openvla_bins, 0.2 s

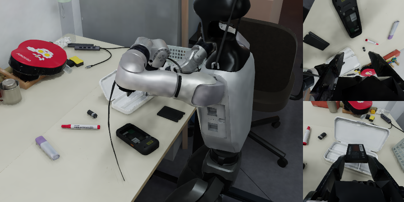R -22 -70 1399, -78 23 58, 36 -60 72, 50. L -42 -25 1205, -37 70 61, -86 -2 -50, 61. Camera 828, 0 -82 -58

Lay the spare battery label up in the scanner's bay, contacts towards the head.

132 125 125 135 106 112 119 136 118 135 129 140 145 191
